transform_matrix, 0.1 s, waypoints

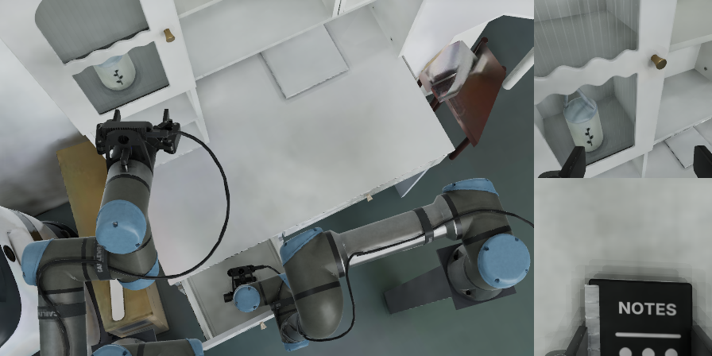R 155 133 -202, 18 -2 -98, -8 -100 0, 81. L 436 227 849, 82 -21 -53, -26 -97 0, 88. Camera -47 116 2037, 24 -7 -97, -27 -96 0
right matrix: 0.981 -0.083 0.175 0.155 -0.081 -0.997 -0.017 0.133 0.176 0.002 -0.984 -0.202; gripper: 0.081
left matrix: 0.510 -0.255 0.821 0.436 -0.138 -0.967 -0.215 0.227 0.849 -0.004 -0.528 0.849; gripper: 0.088

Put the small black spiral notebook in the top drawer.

right matrix: 0.981 -0.082 0.177 0.154 -0.081 -0.997 -0.017 0.134 0.178 0.003 -0.984 -0.202; gripper: 0.088
left matrix: 0.510 -0.251 0.823 0.436 -0.136 -0.968 -0.211 0.227 0.850 -0.004 -0.527 0.848; gripper: 0.087
